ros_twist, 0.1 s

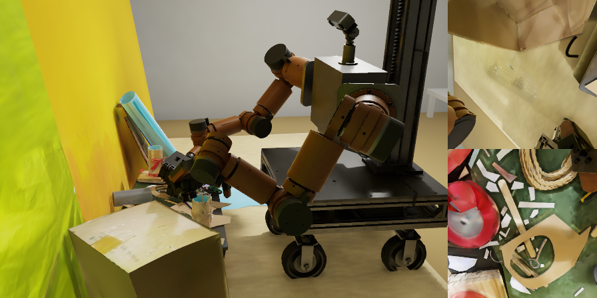R 563 -149 17, 16 2 -99, -86 -49 -15, 24, tips -95 -80 143, -86 -100 144, -62 -117 142, -37 -90 42, -18 -109 36. L 447 224 184, -51 31 -80, 76 -27 -59, 151, tips -95 46 167, -181 205 114, -158 229 110, -37 91 42, -19 109 34. Camera 561 1713 911, -10 -93 -34, -99 10 0

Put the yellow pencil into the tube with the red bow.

right_twist: {linear: {x: 0.001, y: -0.002, z: -0.011}, angular: {x: 0.00, y: 0.00, z: 0.00}}
right_gripper: {position: 0.023}
right_thumb: {thumb_x: 0.000, thumb_y: 0.000, thumb_z: 0.000}
right_index: {index_x: 0.000, index_y: 0.000, index_z: 0.000}
right_middle: {middle_x: 0.000, middle_y: 0.000, middle_z: 0.000}
right_ring: {ring_x: 0.000, ring_y: 0.000, ring_z: 0.000}
right_little: {little_x: 0.000, little_y: 0.000, little_z: 0.000}
left_twist: {linear: {x: 0.000, y: 0.000, z: 0.000}, angular: {x: 0.00, y: 0.00, z: 0.00}}
left_gripper: {position: 0.150}
left_thumb: {thumb_x: 0.000, thumb_y: 0.000, thumb_z: 0.000}
left_index: {index_x: 0.000, index_y: 0.000, index_z: 0.000}
left_middle: {middle_x: 0.000, middle_y: 0.000, middle_z: 0.000}
left_ring: {ring_x: 0.000, ring_y: 0.000, ring_z: 0.000}
left_little: {little_x: 0.000, little_y: 0.000, little_z: 0.000}
